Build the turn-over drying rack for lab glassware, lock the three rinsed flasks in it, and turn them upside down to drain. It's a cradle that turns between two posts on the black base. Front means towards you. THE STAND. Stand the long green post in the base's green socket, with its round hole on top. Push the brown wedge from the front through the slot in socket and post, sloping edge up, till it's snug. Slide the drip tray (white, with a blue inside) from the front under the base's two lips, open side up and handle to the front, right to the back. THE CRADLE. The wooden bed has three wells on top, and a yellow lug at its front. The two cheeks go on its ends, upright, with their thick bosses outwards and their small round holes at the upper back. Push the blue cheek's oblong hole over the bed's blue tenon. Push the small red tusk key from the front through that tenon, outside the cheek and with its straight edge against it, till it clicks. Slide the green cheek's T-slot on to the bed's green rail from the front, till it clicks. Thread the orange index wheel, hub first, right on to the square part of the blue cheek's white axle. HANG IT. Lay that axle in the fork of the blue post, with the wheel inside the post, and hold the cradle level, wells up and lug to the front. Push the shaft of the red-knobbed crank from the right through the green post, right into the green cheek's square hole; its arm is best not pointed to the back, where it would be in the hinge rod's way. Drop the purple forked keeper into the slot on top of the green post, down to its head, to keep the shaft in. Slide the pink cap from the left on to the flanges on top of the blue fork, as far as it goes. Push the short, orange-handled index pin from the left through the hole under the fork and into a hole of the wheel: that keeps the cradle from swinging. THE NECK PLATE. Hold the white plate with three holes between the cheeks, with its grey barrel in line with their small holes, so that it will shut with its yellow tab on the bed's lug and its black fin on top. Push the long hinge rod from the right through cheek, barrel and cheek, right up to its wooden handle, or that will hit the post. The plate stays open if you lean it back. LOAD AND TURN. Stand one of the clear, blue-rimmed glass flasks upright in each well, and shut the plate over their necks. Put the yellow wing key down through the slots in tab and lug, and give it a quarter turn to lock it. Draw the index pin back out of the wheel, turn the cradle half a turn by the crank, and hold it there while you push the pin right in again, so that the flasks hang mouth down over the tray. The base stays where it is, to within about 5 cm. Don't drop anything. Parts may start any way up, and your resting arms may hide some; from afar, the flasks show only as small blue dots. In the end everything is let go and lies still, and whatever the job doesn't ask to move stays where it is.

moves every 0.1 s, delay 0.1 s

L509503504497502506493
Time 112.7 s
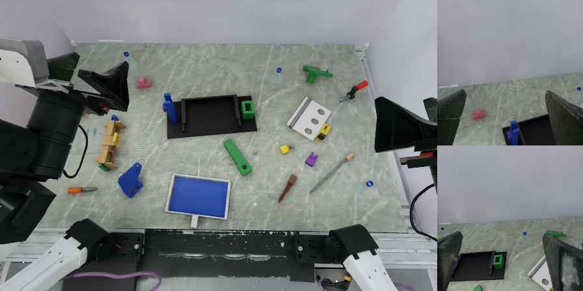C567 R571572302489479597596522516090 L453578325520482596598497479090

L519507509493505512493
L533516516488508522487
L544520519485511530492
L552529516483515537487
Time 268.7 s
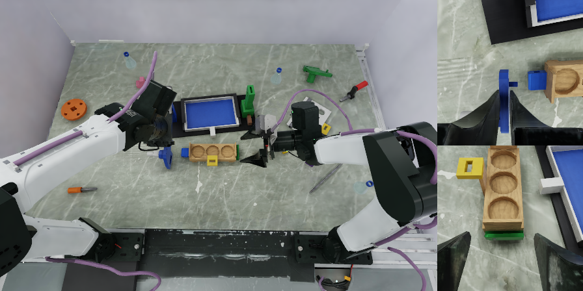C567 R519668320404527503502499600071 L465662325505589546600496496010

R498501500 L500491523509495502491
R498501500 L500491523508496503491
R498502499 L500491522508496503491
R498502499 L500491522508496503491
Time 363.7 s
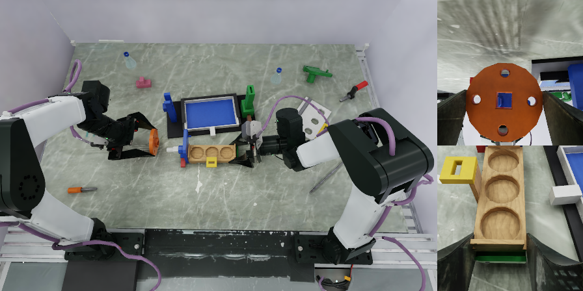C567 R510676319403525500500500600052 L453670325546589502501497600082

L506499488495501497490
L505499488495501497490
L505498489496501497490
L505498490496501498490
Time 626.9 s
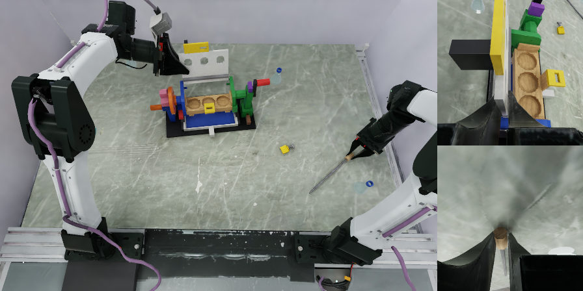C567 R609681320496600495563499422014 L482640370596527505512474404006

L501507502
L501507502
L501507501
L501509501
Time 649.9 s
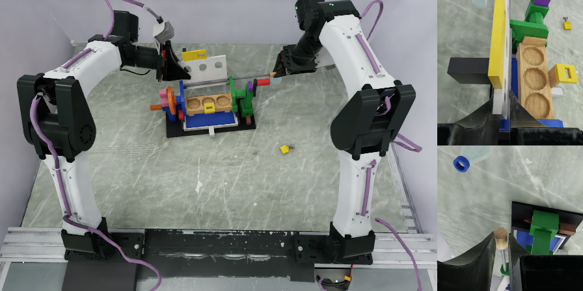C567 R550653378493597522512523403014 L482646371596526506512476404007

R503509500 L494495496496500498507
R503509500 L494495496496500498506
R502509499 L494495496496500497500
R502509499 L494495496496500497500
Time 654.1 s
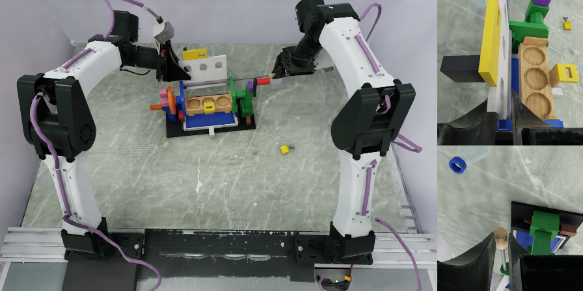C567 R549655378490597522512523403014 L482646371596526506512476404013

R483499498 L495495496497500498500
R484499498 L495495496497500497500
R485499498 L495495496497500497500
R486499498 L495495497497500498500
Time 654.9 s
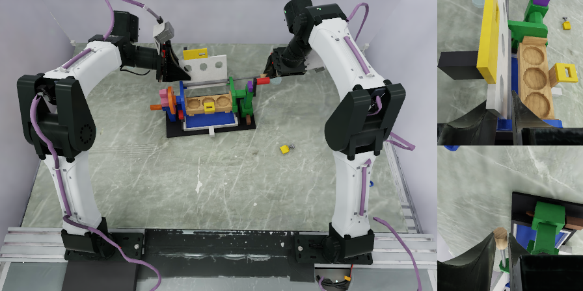C567 R542655377489597522513523404014 L482646371596526506512475404013

R489498498500501497490 L495495497497500498500
R489498498500501497490 L495495497498500498500
R489498497500502497490 L495495497498500498500
R491498497500502497490 L495494497498500497500
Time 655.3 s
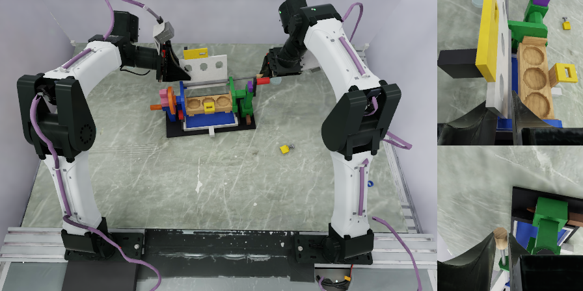C567 R539655377489597522513523404014 L482646371596526506512475404013

R490498497500502497490 L495495497498500497500
R490498498 L495495497498500498500
R491499498 L495495497498500498500
R490499498 L495495497498500497500
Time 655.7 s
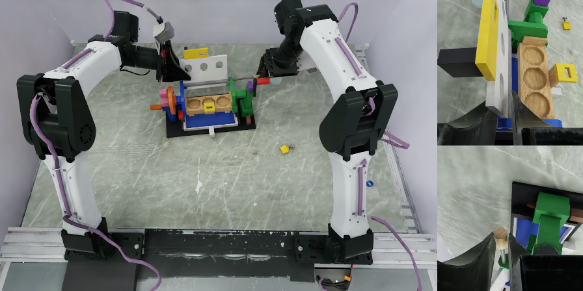C567 R537655377489597522513523404014 L482646370596526506512475404013

R490499498500502498490 L495495497498500497500
R490499498 L495495497498500498500
R490499498 L495494497498500498500
R489499498 L495494498498500498500
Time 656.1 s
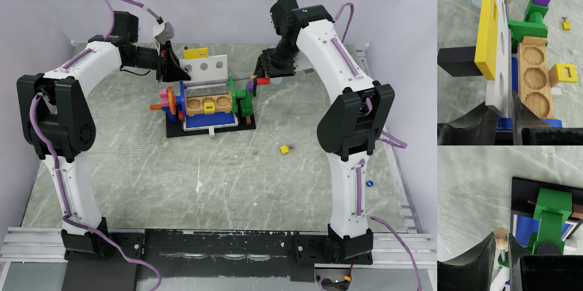C567 R534655376489597522513523403014 L482646370596526506512475404013

R489499499 L495494498498500498500
R488498499 L495494498498500498500
R488499499501501498490 L495494498498500497500
R489499498 L495494498498500497500
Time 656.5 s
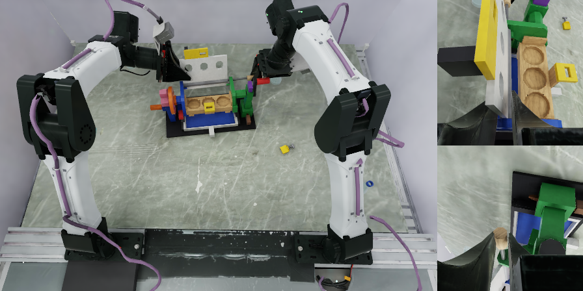C567 R532655376488597522513523404014 L482646370596526506512475404013

R489499498 L496494497498501498500
R486499498500502499490 L497494497498501498500
R486499498 L497494497498501498500
R500500500500500500490 L497494499
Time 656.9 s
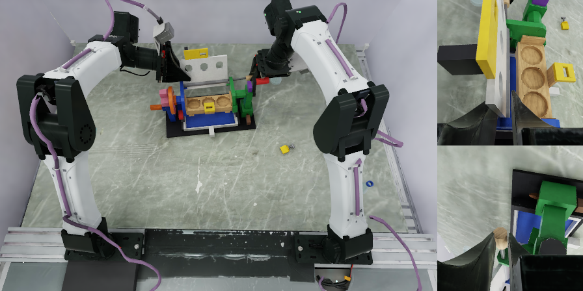C567 R531655376489597522513523404014 L482646370596527505512474404013

L497494499
L498494500
R498500499 L498493500
R498500499 L498494500
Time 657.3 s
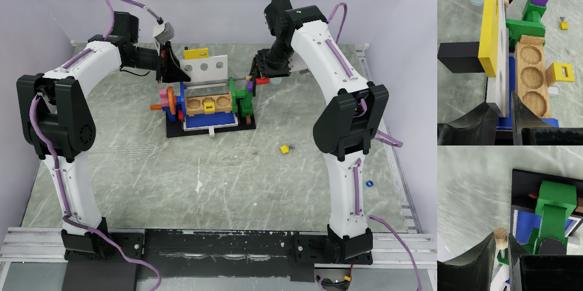C567 R531655376488597521513523403014 L482646370596527505512473405013

L497494500
L497494500
L497494500
L498494500
R496499499 L498494500
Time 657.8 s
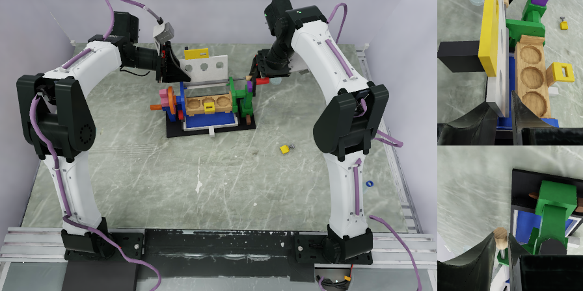C567 R531656376488597521513523403014 L482646370596527505512473405013

R494499498 L498494500
R491498498 L498494500
R488498498 L498494500
R486497497500501498490 L498494500
R483497497 L498494500
R481497496 L498495501
R481498496 L498496501
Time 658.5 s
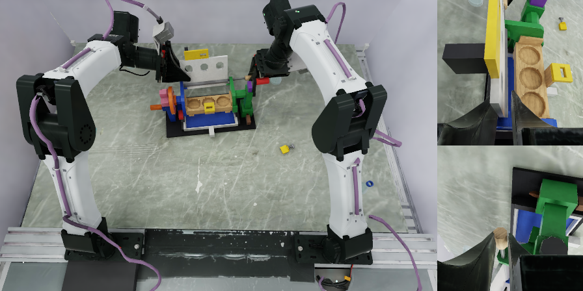C567 R529655376488597522513523404014 L482645369596526504512473404013

R489498497 L497498501
R494498499 L497500501
R494498499 L498501501
R493498499 L498501501
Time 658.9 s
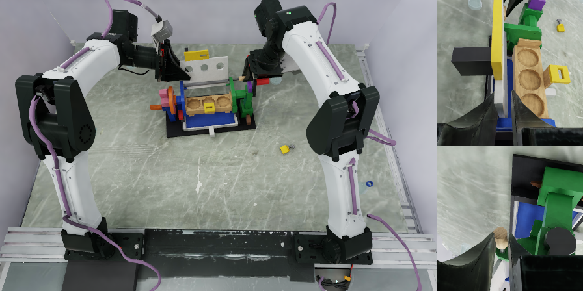C567 R525655375488597521514523404014 L482644369597525504511473404013

R492498498 L498502501
R492498498 L498502501
R492498498 L498502501
R491498498 L498502501
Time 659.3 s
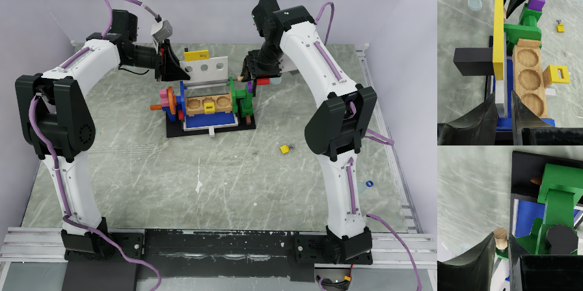C567 R524655375488597521513523403014 L482644369597525504511473404013

R491498499 L498502501
R492498499 L498502501
R493498499 L498502501
R495498498 L498502501
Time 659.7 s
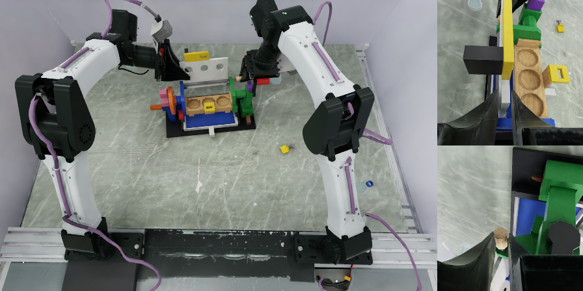C567 R523655375488597521513523403014 L482644369597524504511473404013

R495498499 L498502501
R495498499 L498502501
R496498499 L498502501
R496498499 L498502501
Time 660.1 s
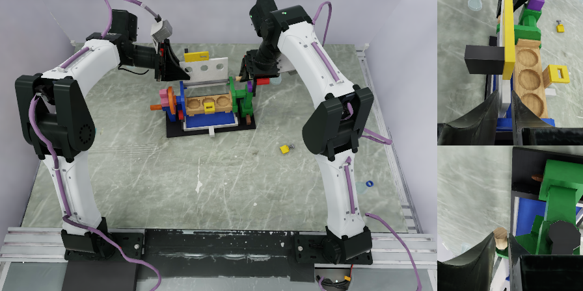C567 R523655375488597521512522403014 L482644369597524504511473404013

R496498499 L498502501
R496498499 L499502501
R496498499 L500502500
R496498499 L500503500
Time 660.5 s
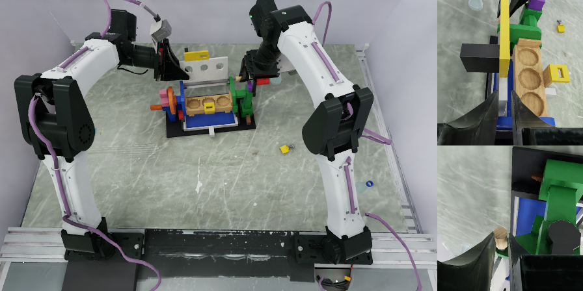C567 R523655375488597521512522403014 L481644370597525504511473404013

R496498499 L500503500
R496498499 L500503500
R496498499 L500503500
R496498499 L500503500
R496498499 L500502500
R496498499 L500503500
R496498499 L501503500
R496498499 L500503500
R496498499 L500502500
R496498499 L500503500
R496498499 L501503500
R497498499 L501503500
R497498499 L501503500
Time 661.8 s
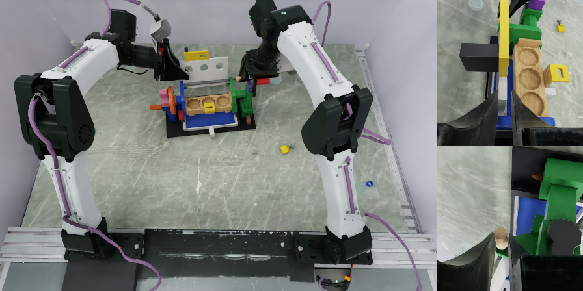C567 R523655375488597521512522403014 L481644370597525504511473404013

R497499499 L501503500
R499498500 L501503500
L501503500
L501502500
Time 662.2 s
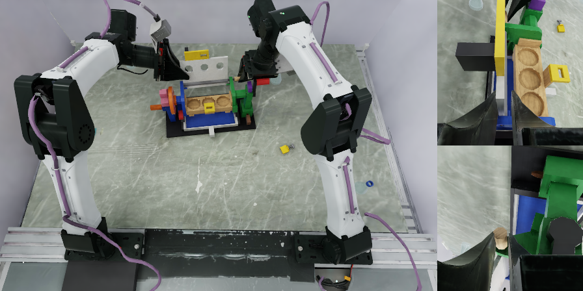C567 R522655375488597521512522403014 L481644370597524504511473404013

R498498500 L501502500499500500506
R496499499501501499490 L501502500499500500506
R494499499 L501502500499500500512
R494499499502501499490 L501502500499500500508
R495499500 L501503500499500500514
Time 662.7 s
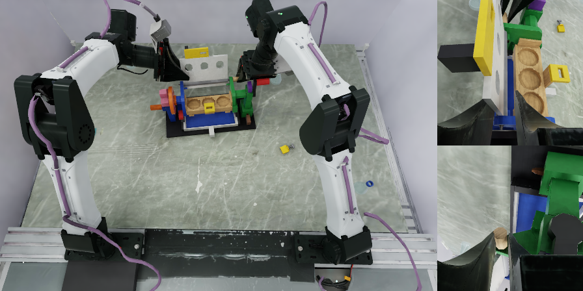C567 R521655374488597521512522403014 L481644370597524504511473404024

R496499500 L501502500499500500508
R496499499 L501502500500500500506
R496499500 L501502500
R496499499 L501502500
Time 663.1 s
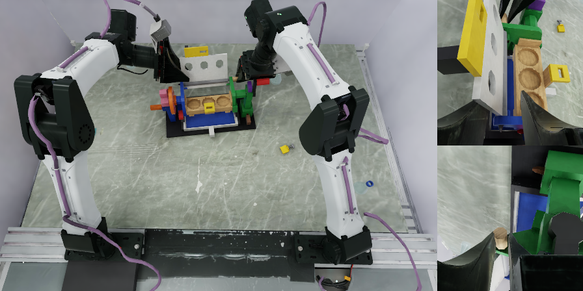C567 R520655374488597521512523403014 L481644370597524504511473404034

R496499499 L501502500
R496499499 L501502500
R496499499 L501502500
R496499499 L501503500
R496499499 L501502499
R496499499 L500503499
R496499499 L500503498
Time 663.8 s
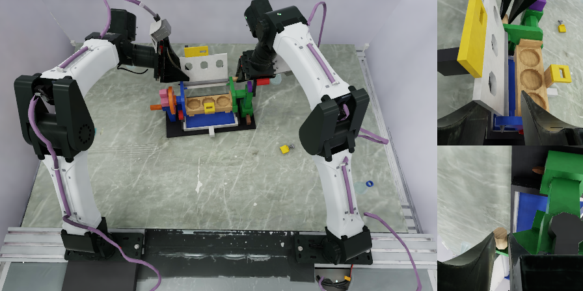C567 R520655374488597521512523403014 L481644370597524505511474404034

R496498499 L500503498
R496498499 L500503498
R496498499 L500503498
R496498499 L500503498
R496498499 L500503498
R496498499 L500503498
R496498499 L500503498
R495499499 L500503498
R495499499 L500503498
R495498499 L500503498
R496498499 L500503498
R496498499 L500502499
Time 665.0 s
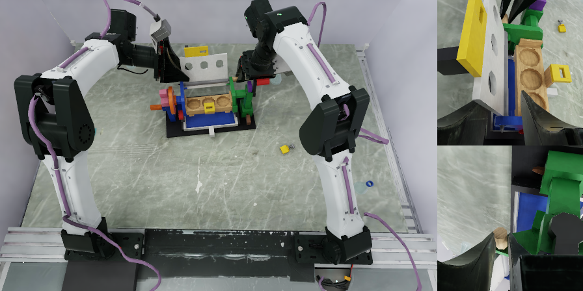C567 R520655374488597521512523403014 L481644370597524505511474404034

R496498499 L500501499
R496498499
R496498499
R496498499
R496499499
R496498499
R496498499
R496498499
R495498499 L500500500499500500540
R496498499 L500500500499500500540
